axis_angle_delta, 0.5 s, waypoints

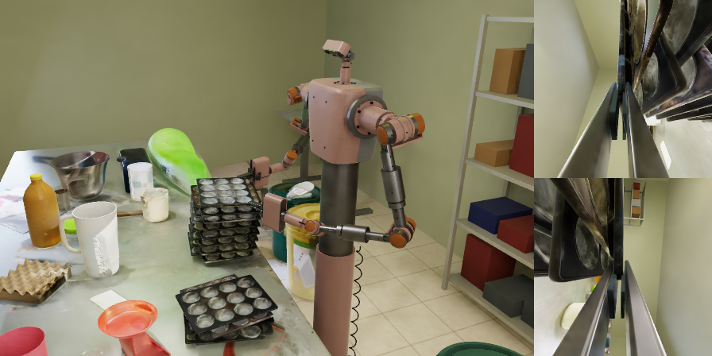R 353 -309 280, 94 35 1, -3 5 100, 3. L 390 -25 268, 53 -85 6, 3 -5 -100, 3. Camera 949 1675 1035, -32 -88 -34, -94 35 0

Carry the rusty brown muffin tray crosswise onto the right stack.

right position: 0.0 0.2 -0.3; rotation: -0.09 -0.97 0.21 0.5; gripper: 3.0
left position: 0.0 -0.2 -0.2; rotation: -0.55 -0.78 -0.30 0.8; gripper: 3.0
